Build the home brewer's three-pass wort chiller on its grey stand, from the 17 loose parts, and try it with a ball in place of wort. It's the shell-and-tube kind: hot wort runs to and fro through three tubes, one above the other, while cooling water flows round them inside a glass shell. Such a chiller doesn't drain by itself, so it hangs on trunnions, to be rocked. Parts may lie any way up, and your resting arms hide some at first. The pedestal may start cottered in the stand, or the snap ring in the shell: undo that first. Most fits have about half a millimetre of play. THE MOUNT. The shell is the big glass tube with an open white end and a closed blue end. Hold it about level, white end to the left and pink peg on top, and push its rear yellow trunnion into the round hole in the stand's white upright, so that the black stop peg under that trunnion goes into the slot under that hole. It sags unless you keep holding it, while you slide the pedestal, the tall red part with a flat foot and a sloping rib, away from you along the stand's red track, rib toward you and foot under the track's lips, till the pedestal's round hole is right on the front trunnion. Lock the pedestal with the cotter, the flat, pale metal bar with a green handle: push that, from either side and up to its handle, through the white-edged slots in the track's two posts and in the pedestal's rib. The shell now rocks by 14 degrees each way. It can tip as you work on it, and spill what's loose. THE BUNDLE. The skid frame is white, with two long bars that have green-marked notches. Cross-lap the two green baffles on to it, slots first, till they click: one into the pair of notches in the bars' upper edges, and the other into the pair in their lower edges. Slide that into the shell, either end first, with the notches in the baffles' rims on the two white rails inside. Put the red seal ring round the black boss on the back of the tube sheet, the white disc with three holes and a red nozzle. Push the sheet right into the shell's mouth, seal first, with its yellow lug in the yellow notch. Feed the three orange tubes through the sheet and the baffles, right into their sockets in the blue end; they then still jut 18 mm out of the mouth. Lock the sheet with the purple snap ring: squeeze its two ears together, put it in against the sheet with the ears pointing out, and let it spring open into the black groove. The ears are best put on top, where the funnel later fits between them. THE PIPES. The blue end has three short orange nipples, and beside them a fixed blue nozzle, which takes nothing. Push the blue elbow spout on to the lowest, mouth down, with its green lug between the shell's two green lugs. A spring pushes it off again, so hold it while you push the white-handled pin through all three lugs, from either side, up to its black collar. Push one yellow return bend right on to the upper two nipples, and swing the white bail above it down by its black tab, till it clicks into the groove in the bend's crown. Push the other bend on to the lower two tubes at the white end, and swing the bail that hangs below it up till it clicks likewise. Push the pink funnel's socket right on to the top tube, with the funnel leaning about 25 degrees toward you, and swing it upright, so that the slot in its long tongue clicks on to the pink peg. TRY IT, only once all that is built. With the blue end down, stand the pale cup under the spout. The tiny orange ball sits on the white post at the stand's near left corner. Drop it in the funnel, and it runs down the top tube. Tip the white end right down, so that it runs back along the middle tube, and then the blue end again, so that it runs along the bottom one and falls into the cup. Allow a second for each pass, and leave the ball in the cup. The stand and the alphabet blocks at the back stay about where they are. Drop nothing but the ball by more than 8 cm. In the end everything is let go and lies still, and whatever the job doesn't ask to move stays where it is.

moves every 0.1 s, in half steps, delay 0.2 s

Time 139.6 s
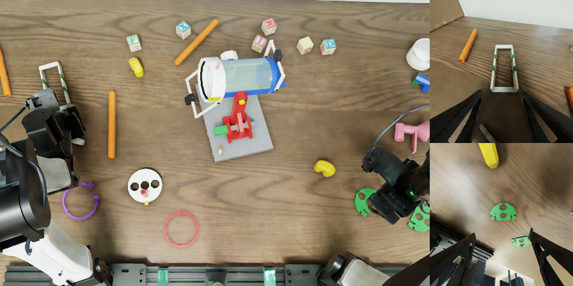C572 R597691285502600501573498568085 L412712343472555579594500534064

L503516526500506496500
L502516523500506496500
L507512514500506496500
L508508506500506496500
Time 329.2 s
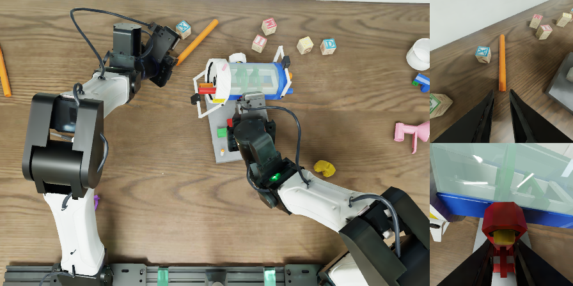C572 R520688334490550586599496514027 L483707373549567556577497436029

L526536525
L520530523
L515524520
L511518519
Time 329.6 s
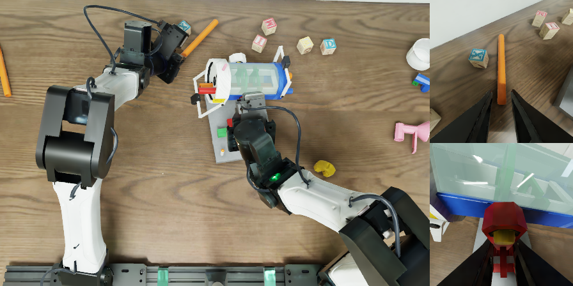C572 R520688334490550586599496514027 L488713378549567555577497436031

L509516518
L506510512
L502506505
hold
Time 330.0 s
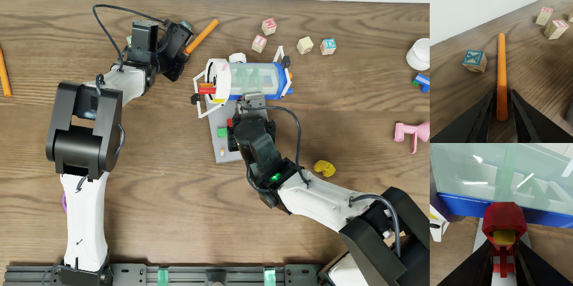C572 R520688334490550586599496514027 L490716380549567556577497436031

hold
hold
hold
L499502497500500500468
L498502499500500500468
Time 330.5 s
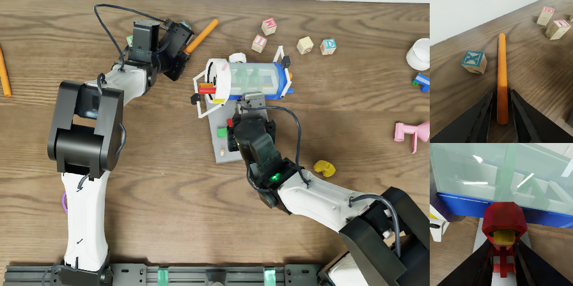C572 R520688334490550586599496514027 L490716381548567556577497436031

L498502499498500499485
L499502497498500499485
L499502497498500499485
hold
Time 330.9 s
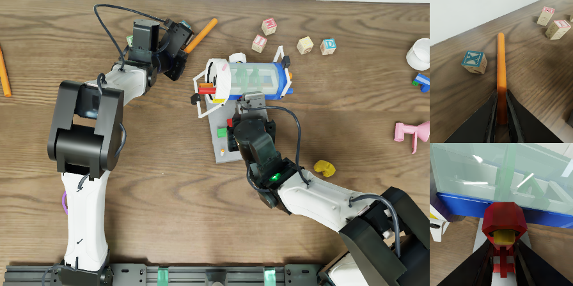C572 R520688334490550586599496514027 L490716381548567556577497437015

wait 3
L499464497
L499426497502500501490
L472382489505510503490
L443342484509518504490
L426312469519532511490
L416294458527542517490
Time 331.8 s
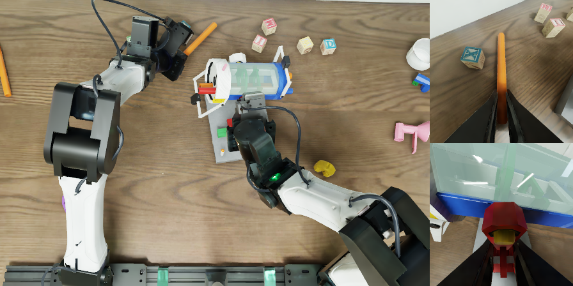C572 R520688334490550586599496514027 L487711375548574547576492436015

L426302427532556522490
L440320407535568525490
L454358378535578525490
L461386362534584523490
